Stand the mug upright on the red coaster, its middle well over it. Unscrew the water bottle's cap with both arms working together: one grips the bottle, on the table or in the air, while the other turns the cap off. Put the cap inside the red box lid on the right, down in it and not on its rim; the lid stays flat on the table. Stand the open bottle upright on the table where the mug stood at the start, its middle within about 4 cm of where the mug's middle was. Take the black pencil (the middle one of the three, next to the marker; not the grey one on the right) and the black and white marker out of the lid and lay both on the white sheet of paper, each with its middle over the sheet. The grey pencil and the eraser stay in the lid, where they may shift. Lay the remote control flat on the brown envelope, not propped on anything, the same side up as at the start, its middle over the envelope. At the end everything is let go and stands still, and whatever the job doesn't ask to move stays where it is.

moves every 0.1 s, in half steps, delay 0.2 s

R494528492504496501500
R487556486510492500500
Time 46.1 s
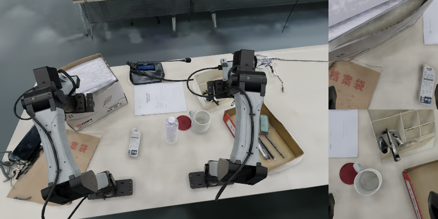C561 R555659362496587548600500510098 L416660346495589546600501510098

R486556480510492500500
R482554475512490501500
R476560480516486502500
R476556480512486503500
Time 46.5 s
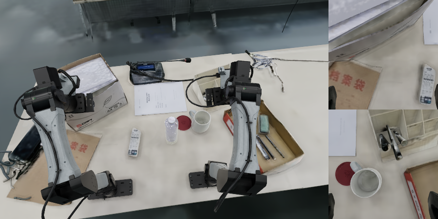C561 R554668360496586551599499510098 L416660346495589546600501510098

R472560479512484503500
R471564483514484503500
R474558481512486503500
R474558481512486503500
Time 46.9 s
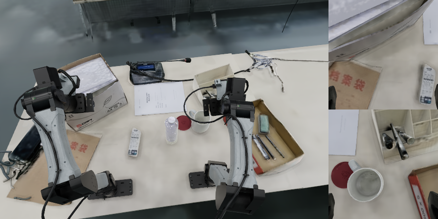C561 R552679357494582557599497514098 L416660346495589546600501510098

R475556484514484503500
R474556481512484503500
R478534488510488502500
R482526491510490502500
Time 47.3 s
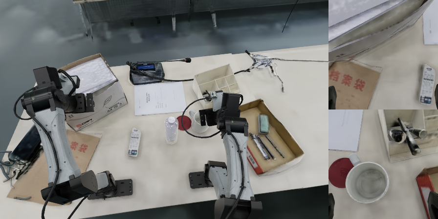C561 R550690354491578562598496519098 L416660346495589546600501510098

R483522494510490502500
R482528491507490504500
R483522494508490502500
R483516496508490502500
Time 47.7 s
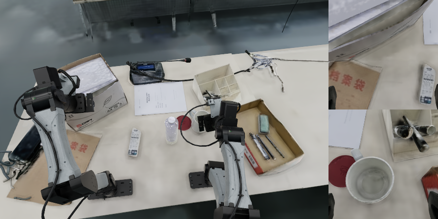C561 R549695352489575566598495521098 L416660346495589546600501510098

R484514496506490501500
R484512498505490503500
R484512498505492503500
R486512497508492502500
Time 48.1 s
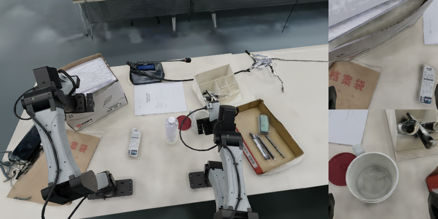C561 R548699351488573567597495523098 L416660346495589546600501510098

R488506497506492501500
R488500499503494503500
R489496501503494503500
R489496501503494503500
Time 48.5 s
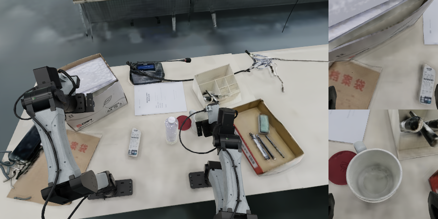C561 R547701350487572568597494524098 L416660346495589546600501510098

R489496501503494503500
R489496501503494503500
R491498502
R494498500
hold
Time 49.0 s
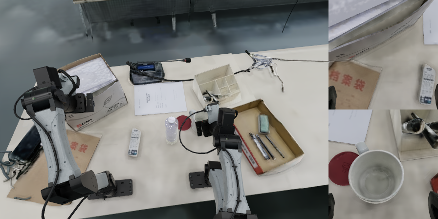C561 R546700350486571569597495525098 L416660346495589546600501510098

hold
hold
hold
hold
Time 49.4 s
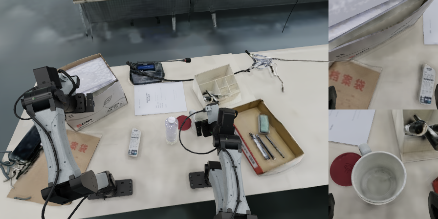C561 R546700350484571569596496527098 L416660346495589546600501510098

R500532500484502498500
R500562500468502496500
R503582505458502496500
R506580508462506495500
R508560510473506493500
R504538516485506494500
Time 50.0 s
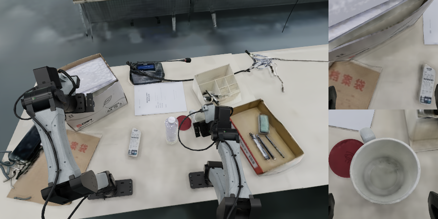C561 R544709351483581556595500530098 L416660346495589546600501510098

R504524524493508496500
R504516526497508497500
R505514522496510499500
R505508520498508500500
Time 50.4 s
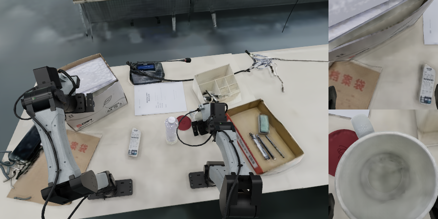C561 R543717354484586549595501531098 L416660346495589546600501510098

R503506519499508498500
R503504519499508498500
R504502516499508498500
R504498517500508500500
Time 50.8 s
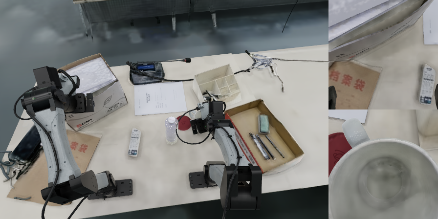C561 R543719356484586548595500530098 L416660346495589546600501510098

R503494519502506500500
R504494517502506500500
R502492515502506500500
R503490513502506500500
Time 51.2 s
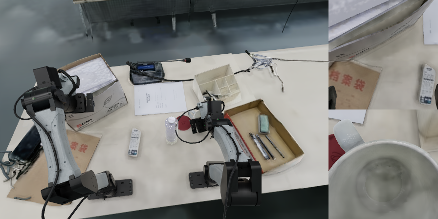C561 R543720357485587548596500530098 L416660346495589546600501510098

R503490513502506500500
R503490513
R503490511
R503490511
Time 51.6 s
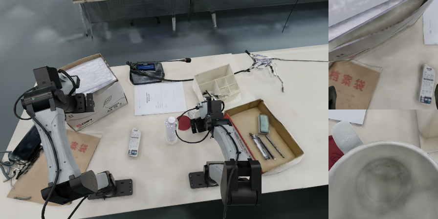C561 R542720357485587548596501529098 L416660346495589546600501510098

R503490511
R504490509
R503494505
hold
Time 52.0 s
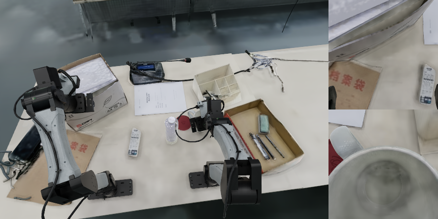C561 R542719358485586548596501528098 L416660346495589546600501510098

hold
hold
R500500500500500500460
R500500500500500500460
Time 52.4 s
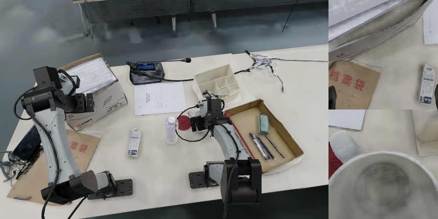C561 R543719359486586549596501527098 L416660346495589546600501510098

R500500500500500500460
R500500500500500500460
R500500500500500500460
R496480501500488500490
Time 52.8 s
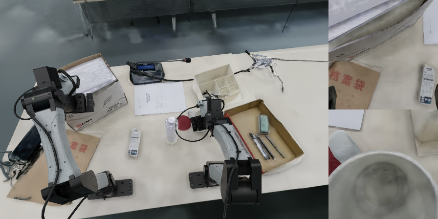C561 R543719359486586549596500527090 L416660346495589546600501510098

R491458502500476498490
R479452511504462499490
R469448527510450502490
R460456529511444505490
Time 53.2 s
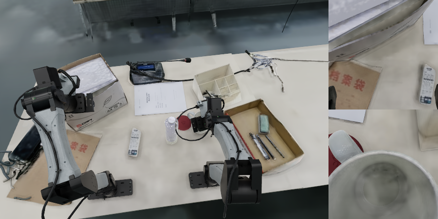C561 R542718357485589544595500531090 L416660346495589546600501510098

R453464523509440504490
R449468522509440506490
R447468524511438507490
R443470523511438507490
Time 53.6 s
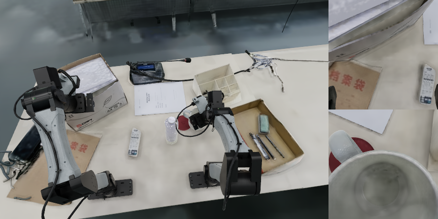C561 R538714360475589539585501553090 L416660346495589546600501510098

R438472518511436507490
R433476514510436509490
R432480510510438511490
R447480507510454511490
